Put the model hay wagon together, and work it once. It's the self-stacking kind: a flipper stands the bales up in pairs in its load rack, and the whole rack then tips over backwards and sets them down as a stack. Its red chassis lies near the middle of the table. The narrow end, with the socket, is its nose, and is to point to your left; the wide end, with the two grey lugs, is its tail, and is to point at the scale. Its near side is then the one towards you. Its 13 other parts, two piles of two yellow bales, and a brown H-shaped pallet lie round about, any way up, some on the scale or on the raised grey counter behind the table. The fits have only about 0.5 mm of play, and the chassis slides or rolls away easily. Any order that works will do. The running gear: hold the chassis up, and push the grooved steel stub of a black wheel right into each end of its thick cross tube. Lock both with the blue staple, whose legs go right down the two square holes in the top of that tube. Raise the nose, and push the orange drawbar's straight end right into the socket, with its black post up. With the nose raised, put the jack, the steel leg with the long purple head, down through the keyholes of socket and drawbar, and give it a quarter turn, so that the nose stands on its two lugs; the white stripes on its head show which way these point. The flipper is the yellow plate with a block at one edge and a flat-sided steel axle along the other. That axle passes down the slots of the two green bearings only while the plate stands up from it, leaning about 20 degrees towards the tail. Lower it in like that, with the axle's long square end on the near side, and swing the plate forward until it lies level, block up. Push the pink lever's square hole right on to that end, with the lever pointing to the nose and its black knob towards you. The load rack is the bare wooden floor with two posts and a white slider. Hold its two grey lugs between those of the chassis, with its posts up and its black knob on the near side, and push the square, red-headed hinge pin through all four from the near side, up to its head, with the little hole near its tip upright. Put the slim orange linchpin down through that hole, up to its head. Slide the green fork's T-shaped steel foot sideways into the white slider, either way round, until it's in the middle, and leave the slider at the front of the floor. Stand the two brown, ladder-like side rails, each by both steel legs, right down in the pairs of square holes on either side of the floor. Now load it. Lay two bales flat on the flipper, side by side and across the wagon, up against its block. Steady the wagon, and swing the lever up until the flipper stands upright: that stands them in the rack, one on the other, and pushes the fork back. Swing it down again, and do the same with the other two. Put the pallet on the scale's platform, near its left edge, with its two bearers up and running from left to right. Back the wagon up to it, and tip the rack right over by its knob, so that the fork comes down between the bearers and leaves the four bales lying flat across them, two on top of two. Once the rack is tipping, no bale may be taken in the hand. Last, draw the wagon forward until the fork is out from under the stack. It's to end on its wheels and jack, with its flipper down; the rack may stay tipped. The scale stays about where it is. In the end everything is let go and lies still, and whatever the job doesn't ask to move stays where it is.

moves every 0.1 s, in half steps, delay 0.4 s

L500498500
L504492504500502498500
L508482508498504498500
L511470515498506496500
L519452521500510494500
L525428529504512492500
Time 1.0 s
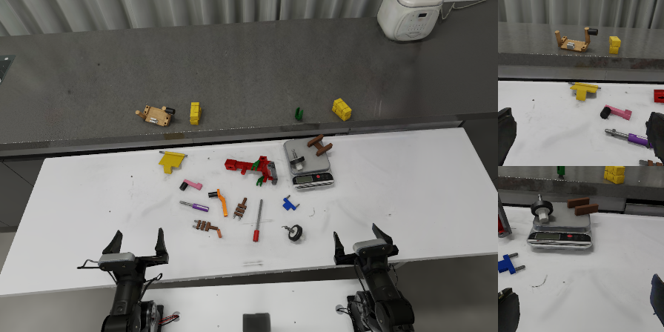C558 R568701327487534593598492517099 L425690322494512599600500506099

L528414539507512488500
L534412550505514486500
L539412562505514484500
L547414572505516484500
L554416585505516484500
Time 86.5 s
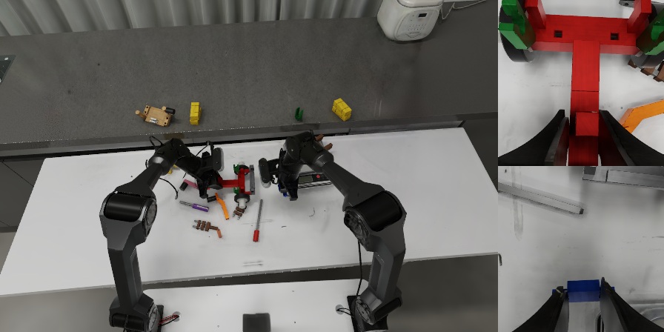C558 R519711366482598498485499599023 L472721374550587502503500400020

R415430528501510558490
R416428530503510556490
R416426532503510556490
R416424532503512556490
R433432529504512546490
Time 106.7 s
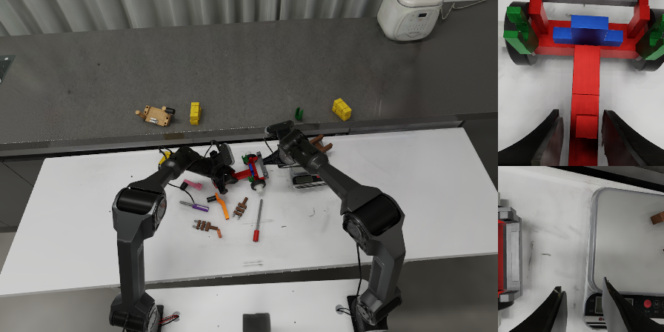C558 R526704387503592540595485527026 L483728384560578518527502404029

R446514503 L474454497
R430522503 L472440495
R444520499 L476450497
R446530499 L480456497496496498500
R444536501 L480458497494492498500
R464526502 L486466499496494498500
R480526501 L486470501492488496500
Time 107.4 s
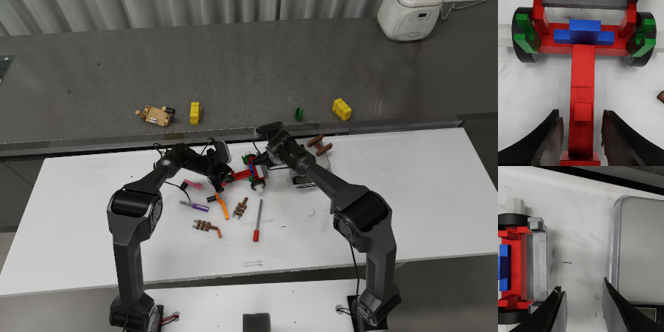C558 R515707388502591541595486528026 L480722383560578518526502403029

R492526504 L486476501488484493500
R498516506 L486478501484478493500
R498506506 L486480499484474493500
R500496504 L486482497480470493500
R500490504 L484486495478468493500
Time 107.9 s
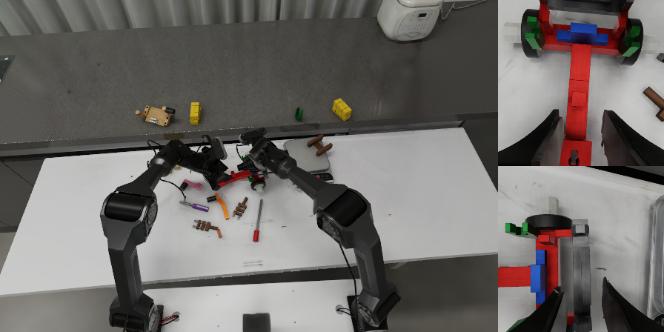C558 R507713388503592540595485528026 L478718381559579516530497405029

R500490504 L482488495476466491500
R500492502 L482490495476464491500
R500494502 L482490495474462491500
R500494500 L484490495472460491500
R500494500 L484492495472458491500
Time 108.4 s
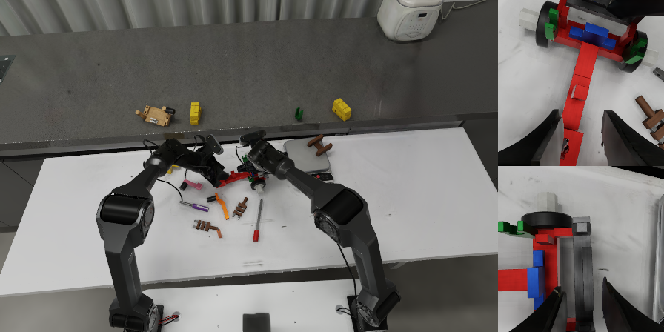C558 R507715388503592540595485527026 L475715380559579517548483414029

L482492495473458489500
L482494495473458489500
L482494497472456491500
L484494497473456489500
L484494499473456489500
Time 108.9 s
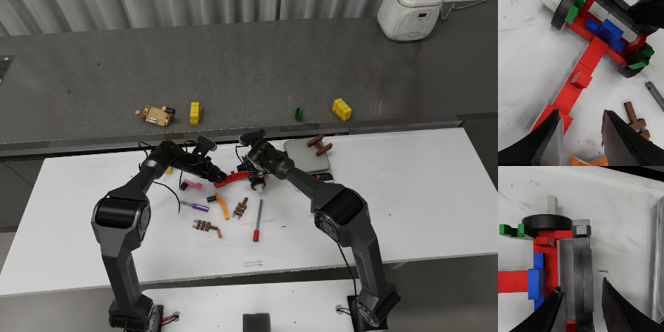C558 R507715388503592540595485527026 L473714377558579517566466434029

L484496497473456489500
L484498499473456489500
L484498497473456489500
L484498497473456489500
L484498497473456489500
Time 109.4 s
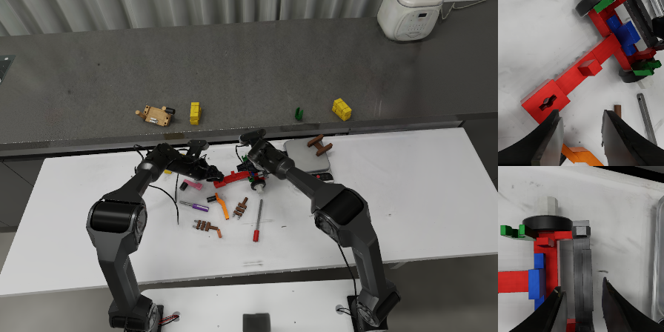C558 R507715388503592540595485527026 L471714375558580518579451462029

L486498497471454489500
L486500497471454489500
L484500497473456489500
L484502497473456489500
L484502497473456489500
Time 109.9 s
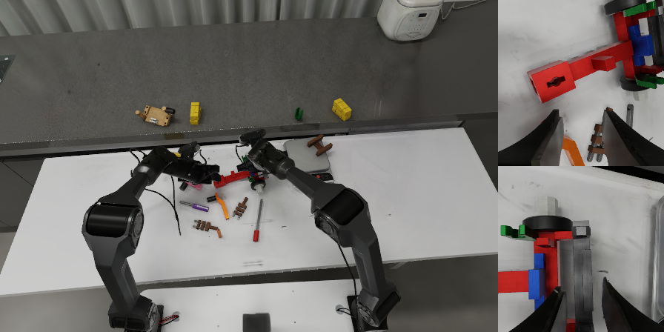C558 R507715388503592540595485527026 L469714373557580519582443496029

L486504497473456489500
L486504495471456487500
L486504495471456487500
L486504495471456489500
L486504495473456489500
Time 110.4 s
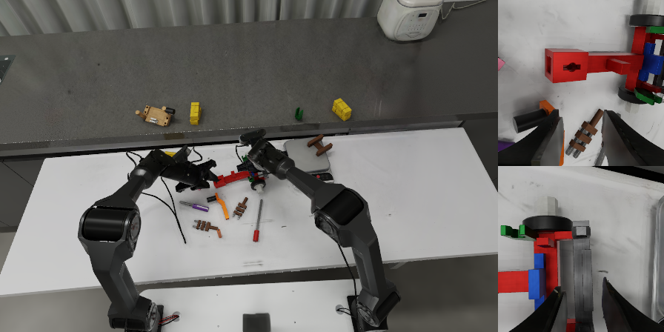C558 R507715388503592540595485527026 L467714371557580520576440527029

L486506495473456489500
L484508495471456489500
L486508495471456489500
L486510493471456489500
L486510493471456489500
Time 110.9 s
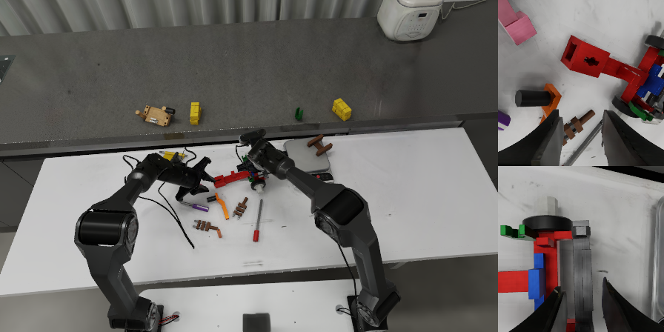C558 R507715388503592540595485527026 L466714368556580521558444560029

L486510493471454487500
L486510493471454487500
L486512493471456487500
L486512493471456489500
L488514493471456489500
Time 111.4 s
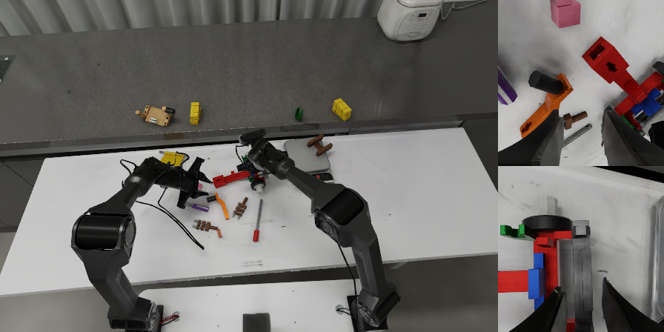C558 R507715388503592540595485527026 L464714366556580521534455583029

L488516493471456489500
L488518491471456487500
L488518491471456487500
L490518492471458487500
L490520494471458489500
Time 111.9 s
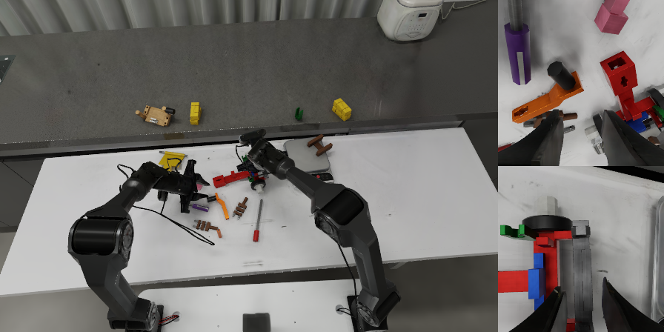C558 R507715388503592540595485527026 L463715364555580523505469595029

L494522496474466491500
L496526496480474491500
L500526496482480493500
L500524496486484495500
L498522498488490495500
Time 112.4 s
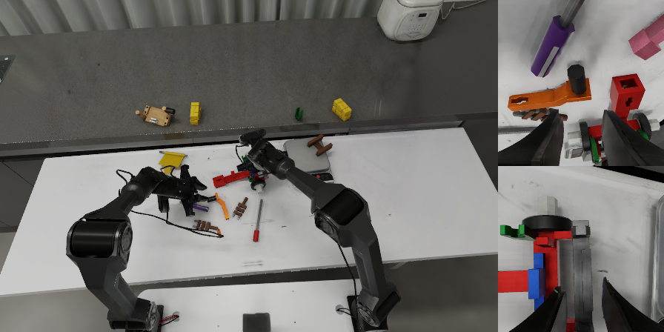C558 R507715388503592540595485527026 L462717362554580524480485597029

L500522496490494498500
L500520496492496498500
L498520494492498498500
L500520494492498498500
L500518496494498500500
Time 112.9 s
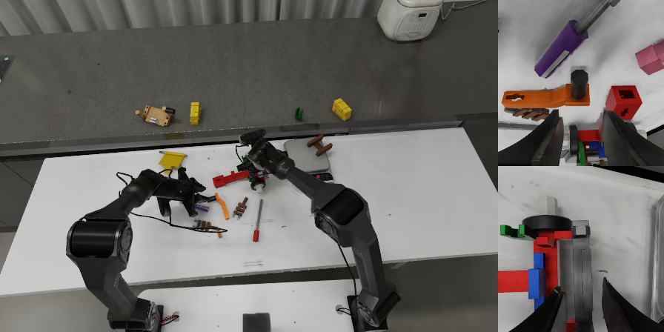C558 R507715388503592540595485527026 L462718363554580526469490594029

L498512496
L498506498
hold
hold
hold
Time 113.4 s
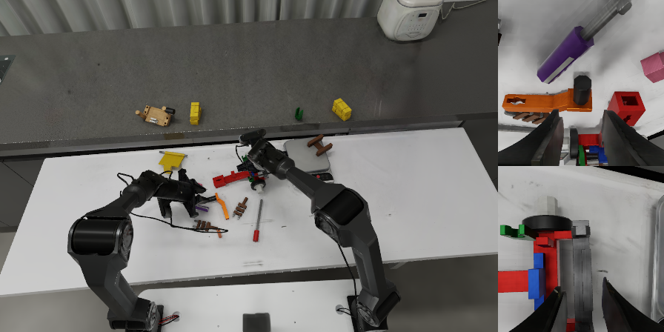C558 R507715388503592540595485527026 L462720362554580525468493594029

hold
R502516508498500500500 L508512504498500502500
R503526512 L514520509498500506500
R503532514 L516522509500500506500
R505536514496500500500 L516516511
R505534516 L511512513504502504500
R503530516 L511510513
R501526512 L510504510504504502500
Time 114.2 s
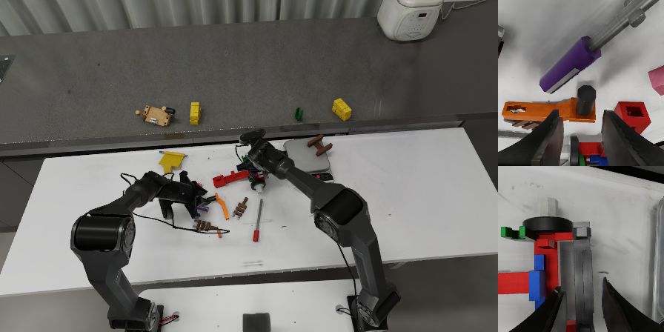C558 R507715389503592540595485527026 L463723362553581523466495594029

R500526510 L510504510506504500500
R500526510 L509504512506504500500
R502528510 L509506512506504500500
R504526508 L510504508504504502500
R506520506 L508498506506506502500
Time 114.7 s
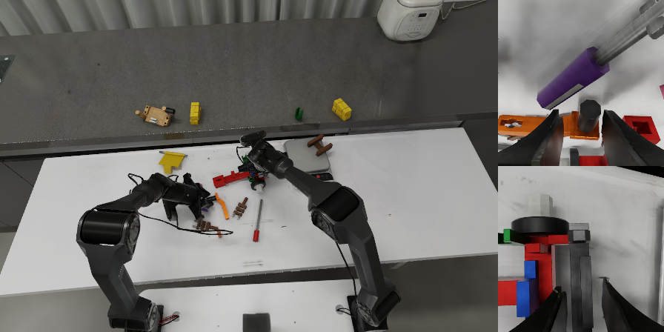C558 R507720390504592539595484527026 L464727362551583522465496594029

R506516506 L506494506506506500500
R506516504 L506492506506506500500
R504516504 L504492506504504500500
R504516504498502500474 L504494506504504500471
R504514502498502500474 L504494506504504500471
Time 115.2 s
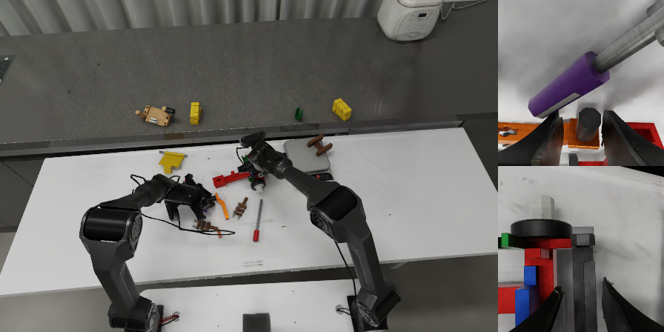C558 R507722391503592539595485527026 L465729363551583523465496594029

R504510500498502500484 L504494504504504500485
R504508500498500500484 L502496502502502500485
R504508500498500500484 L502496502500500500485
R504508500
R502508500
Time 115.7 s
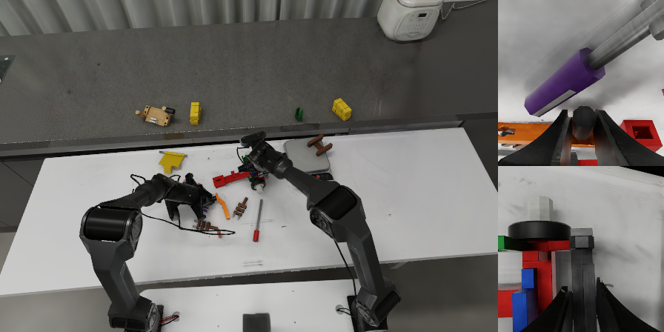C558 R507722392503592539595485527016 L465729363552582523466494594016

R502508498
R502506498
R502506498
R502506498
R502506498
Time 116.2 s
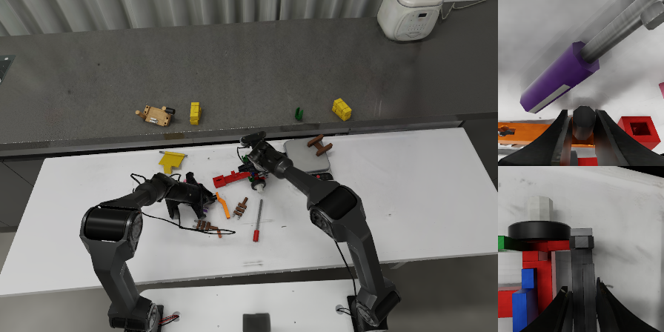C558 R507722392503592539595485527016 L465728364552582524467493594016

R502506500
R502506498
R502506498
R502506498
R502506498
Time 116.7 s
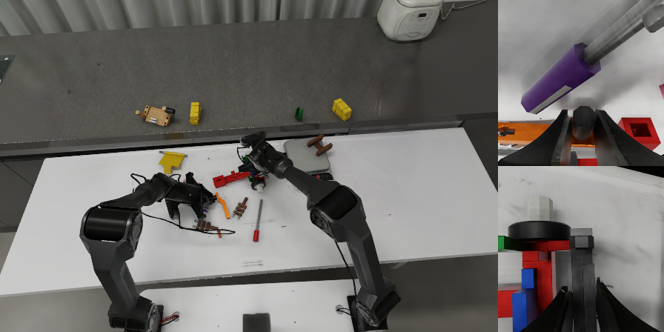C558 R507722392503592539595485527016 L465728364552582523467494594016

R502506498
R502506500 L500484500
R502506498 L500468502
R502506498 L506452498502504500490
R502506500 L510442494504506502490
R502506500 L509440488510514510490
R502506498 L505442484515520517490
R502506498 L497450486523522523490
R502506500 L492458492525524525490
R502506498 L486468497529522527490
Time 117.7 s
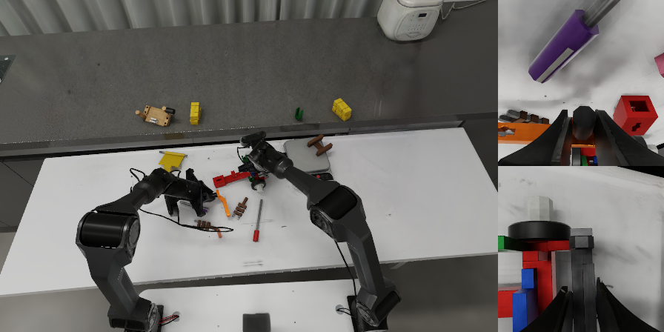C558 R507722392503592539595485527016 L467720363551583522471493595016

R502506498 L482474503531522528490
R502506498 L477476511533520528490
R502506498 L475480513533520528490
R502506498 L471482517533520530490
R502506498 L471482521535520530490
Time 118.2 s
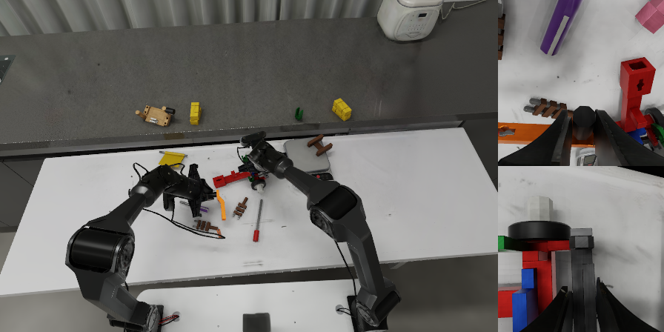C558 R507722392503592539595485527016 L467712359543587524490478597016

R502506500 L469480527537520530490
R502506498 L469478531541522530490
R502506498 L468474535543522532490
R502506498 L468472539545524532490
R502506500 L468468541544524534490
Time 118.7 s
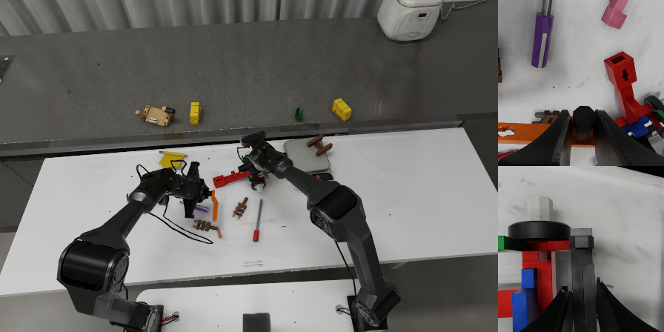C558 R507722392503592539595485527016 L463708359532589533512462592016

R502506498 L468466545546526534490
R502506498 L468462547546526534490
R502506498 L470460547546528534490
R502506498 L472456549548528534490
R502506498 L474454549548530536490
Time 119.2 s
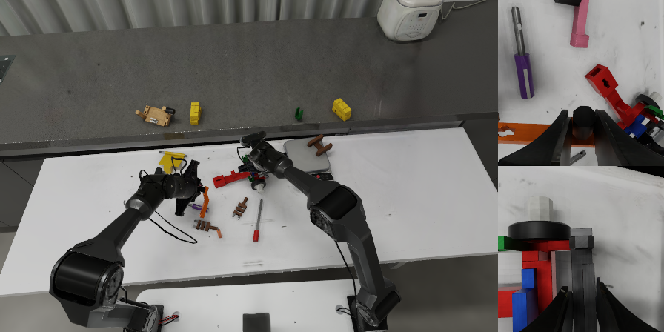C558 R507722392503592539595485527016 L457704361521586546535450579016

R502506500 L476452551548530536490
R502506498 L478450551548532536490
R502506498 L482448551548532536490
R502506500 L482446551548532536490
R502506498 L484444549548534536490
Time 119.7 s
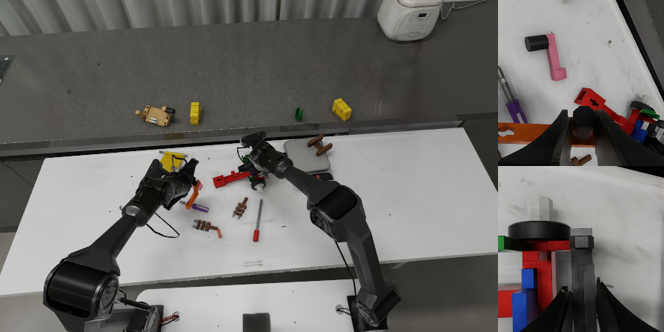C558 R507722392503592539595485527016 L452700365513580559558446561016

R502506498 L486444547548534536490
R502506498 L490444546548536536490
R502506500 L492444544548536536490
R502506498 L496444542546538538490
R502506498 L500446538544540538490
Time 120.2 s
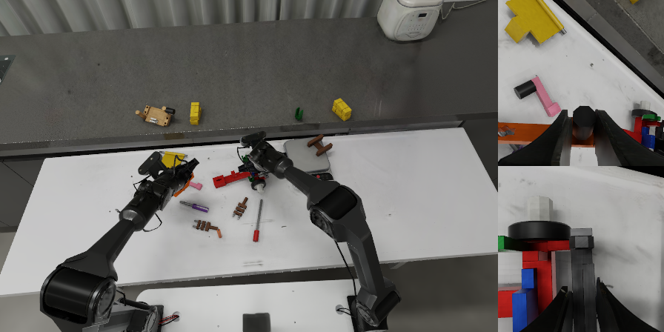C558 R507722392503592539595485527016 L447695370508570571579452538016

R502506498 L504448534544540538490
R502506498 L506450532542542538490
R502506500 L509452528542542538490
R502506498 L511456527540544538490
R502506498 L513464523538546538490
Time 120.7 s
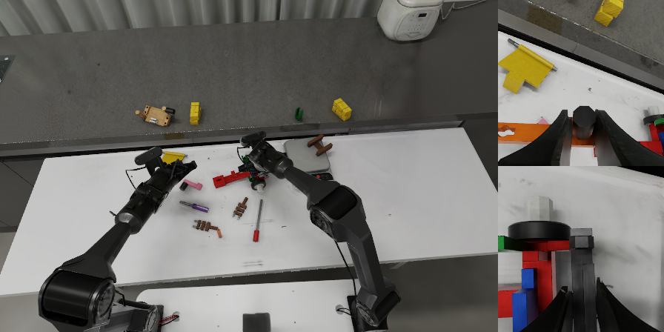C558 R507722392503592539595485527016 L443692374507561579593467517016

R502506498 L515470519534546538490
R502506498 L517480515532548538490
R502506500 L518490511528548537490
R502506498 L518502507524550535490
R502506498 L518510503522550533490
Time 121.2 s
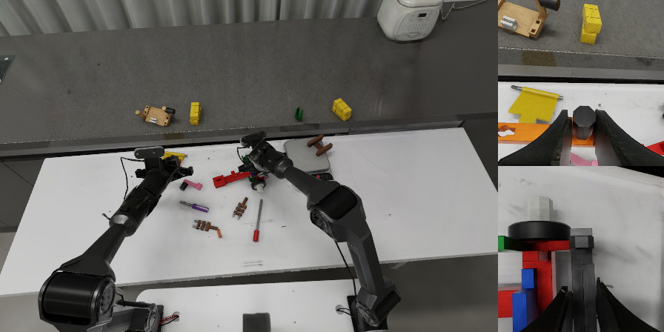C558 R507722392503592539595485527016 L440688377510550586599491494016

R502506498 L516520495519552531490
R502506498 L514528491517552529490
R502506498 L509540482513552527490
R502506500 L503550474511554525490
R502506498 L500556466507550518490
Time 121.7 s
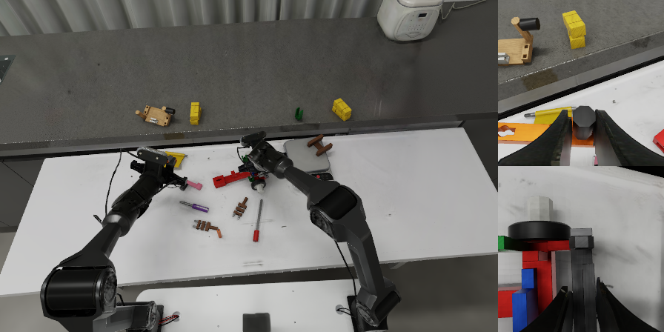C558 R507722392503592539595485527016 L437691378520545587592521468016

R502506498 L498558462506548510490
R502506498 L498554462504542504490
R502506498 L496552462504536498490
R502506500 L494554462502530492490
R502506498 L496550464503526488490
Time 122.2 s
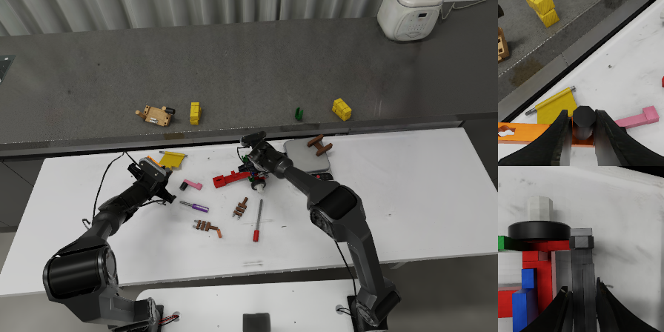C558 R507722392503592539595485527016 L431703373533551579573539444016

R502506498 L507528472505520486490
R502506498 L511520481507514484490
R502506498 L511516484507510482490
R502506498 L513516487507508482490
R502506498 L514506491509506482490
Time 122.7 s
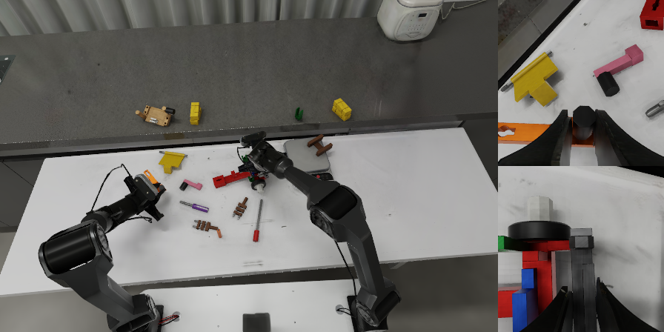C558 R507722392503592539595485527016 L424717366541557572563540433016

R502506498 L518502495509506482490
R502506498 L522498497511506481490
R502506498 L522496499511506481490
R502506500 L524492499511504482490
R502506498 L526494499511506482490
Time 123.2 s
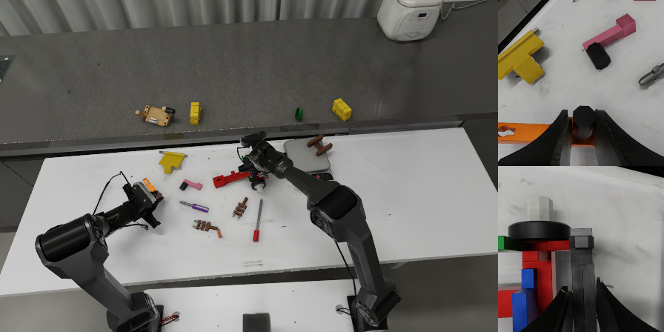C558 R507722392503592539595485527016 L422723364541559570562538431016

R502506498 L526498497509506482490
R502506498 L528504497509506482490
R502506500 L526504495507506484490
R502506498 L524502493505506486490
R502506498 L524502491503506486490
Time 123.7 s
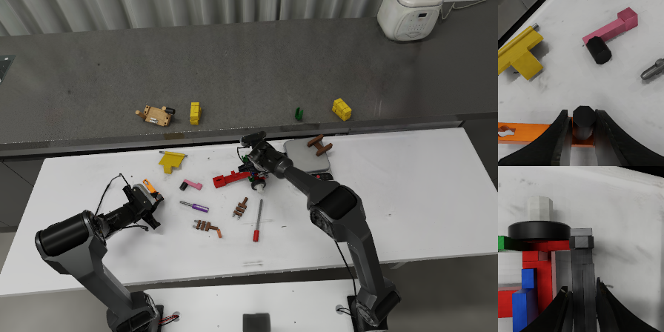C558 R507722392503592539595485527016 L421725365542557571562539432016

R502506498 L524504491503504486490
R502506498 L524502491503504486490
R502506498 L524502491503506486490
R502506498 L523502489503506488490
R502506498 L521502489500504490490
R502506498 L514502491500504494490
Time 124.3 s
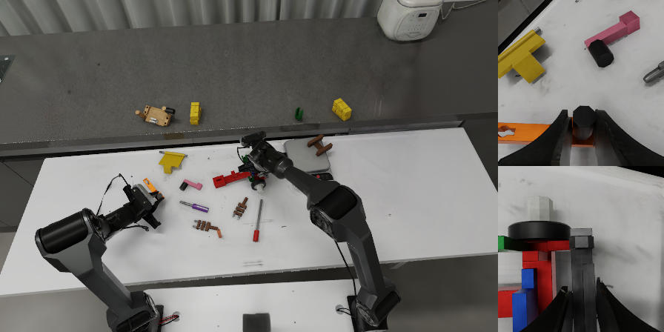C558 R507722392503592539595485527016 L422725365543555572563539433016

R502506498 L510502494
R502506498 L506502496
R502506498 L504502496
R502506498 L502502496
R502506498
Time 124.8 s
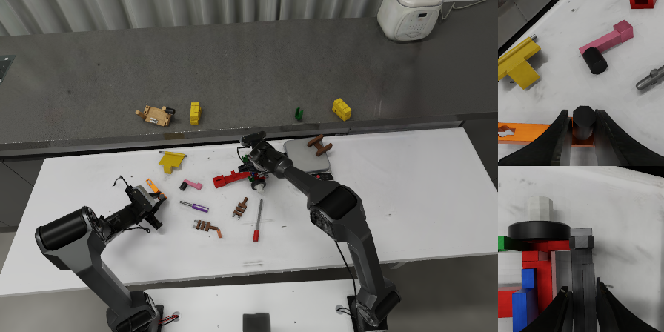C558 R507722392503592539595485527016 L424725365547551572564537433016

R502506498
R502506498
R502506498 L500500498500500500514
R502506500 L500500500500500500513
R502506498 L500500500500500500509
R502506498 L495484512
R502506498 L493484512
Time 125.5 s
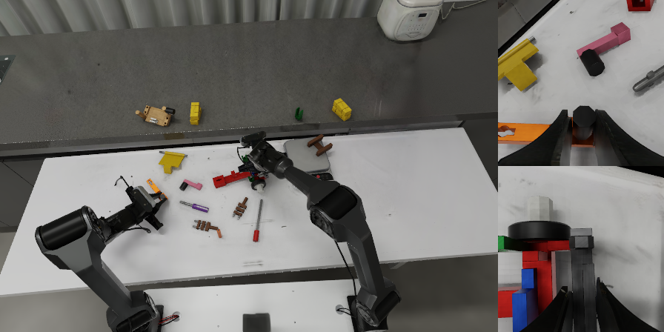C558 R507722392503592539595485527016 L424726364547551572564537432017

R502506498 L495486512
R502506498 L495486512
R502506498 L495486512
R502506498 L496488510
R502506498 L496488510
R502506498 L498490508
R502506498 L500492504
R502506498 L500494502
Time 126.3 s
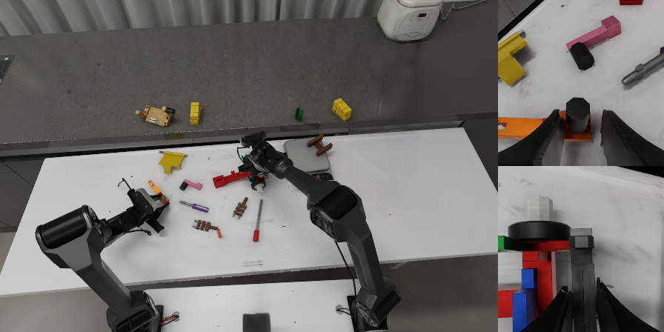C558 R507722392503592539595485527016 L425728363548553570563535431028

R502506498 L502496502
R502506498
R502506498
R502506498
R502506498
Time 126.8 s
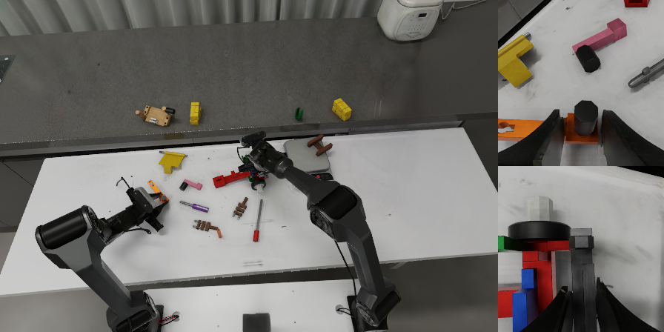C558 R507722392503592539595485527016 L424727364547552571564536432028

R502506498
R502506498 L495486488
R502506498 L487474477
R502506498 L486464465496498500500
R502506498 L486464453492498498500
R502506498 L502474460484488499500
R502506498 L515486471478480503500
R502506498 L517498485474470503500
R502506498 L508508494474464503500
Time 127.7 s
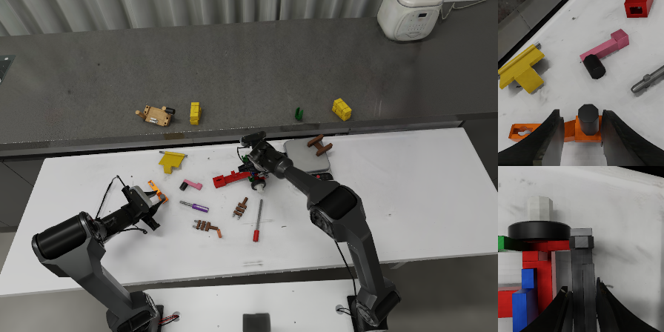C558 R507722392503592539595485527016 L422719361547551572563539432028

R502506498 L496510502476458501500
R502506498 L488512503476454499500
R502506498 L482512505478454497500
R502506498 L478512505480452495500
R502506498 L474512505482452495500
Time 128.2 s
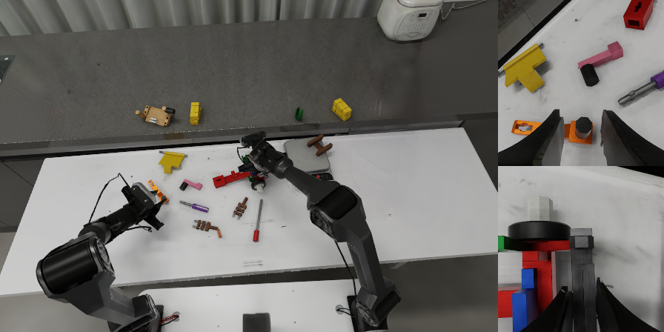C558 R507722392503592539595485527016 L426713359535559573571534439028

R502506498 L472510505482452495500
R502506498 L470510505482452495500
R502506498 L468506508484452495500
R502506498 L465504510486452495500
R502506498 L464502508486452495500
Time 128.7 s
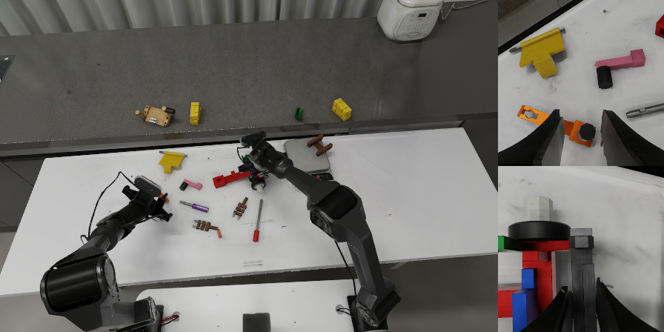C558 R507722392503592539595485527016 L426712361518565574587526457028

R502506498 L466504506486452495500
R502506498 L466506504486450495500
R502506498 L466508504486450495500
R502506498 L464508502484448495500
R502506498 L464514500484448495500
